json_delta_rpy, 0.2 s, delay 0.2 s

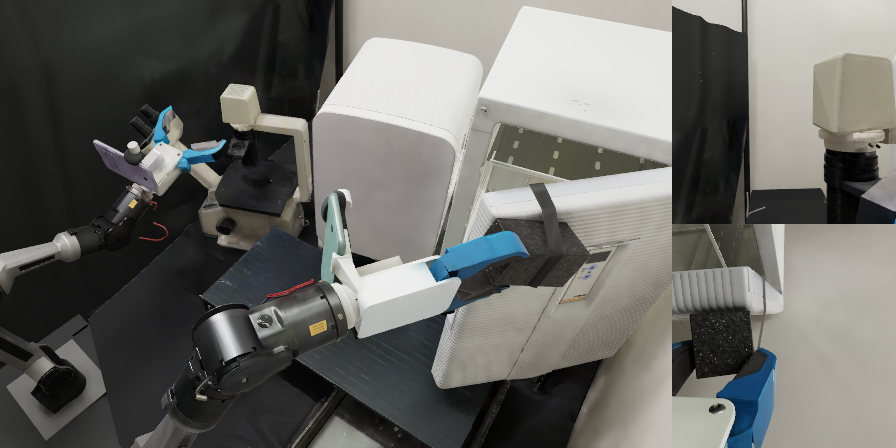R 305 -474 607, 86 -52 -1, -2 -6 100, 54. L 529 252 371, 93 -4 36, -4 -100 -1, 135. Camera -81 -508 1034, 57 38 -73, 55 -83 0

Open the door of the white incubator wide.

{"right": {"position": {"x": -12.0, "y": -35.1, "z": -0.2}, "rotation": {"roll": -2.2, "pitch": 1.7, "yaw": -4.2}, "grip": 0.37}}
